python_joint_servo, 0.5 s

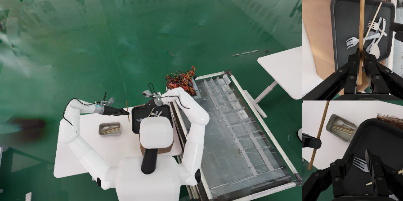R joints 126 -72 -88 51 -61 -70 94, 529 55 428, 19 59 -78, 51 -74 -44, 22. L joints -128 45 110 -39 32 85 -88, 493 162 417, 20 -68 -70, 4 -71 70, 5. Camera -107 -27 1581, 52 0 -85, -3 -100 -2
right.servo_j([2.195, -1.259, -1.528, 0.893, -1.066, -1.225, 1.642])
right.gripper.move(0.022)
left.servo_j([-2.241, 0.788, 1.916, -0.672, 0.551, 1.477, -1.534])
left.gripper.move(0.005)

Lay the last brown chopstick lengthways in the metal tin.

right.servo_j([2.208, -1.302, -1.530, 0.823, -1.095, -1.313, 1.399])
right.gripper.move(0.028)
left.servo_j([-2.308, 0.806, 1.953, -0.566, 0.679, 1.557, -1.302])
left.gripper.move(0.000)
